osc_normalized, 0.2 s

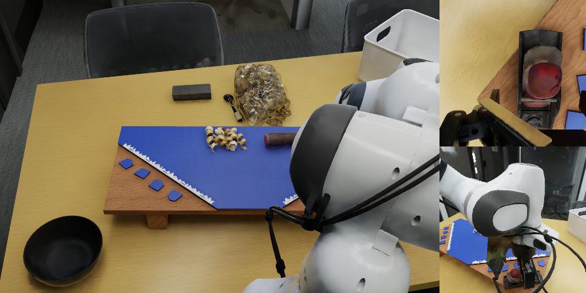R 359 -265 117, -1 0 -100, 86 51 -1, 88. Camera -253 185 920, 70 -9 -71, -13 -99 0

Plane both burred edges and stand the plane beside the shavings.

[0.003, 0.002, 0.005, 0.000, 0.000, 0.000, -1.00]
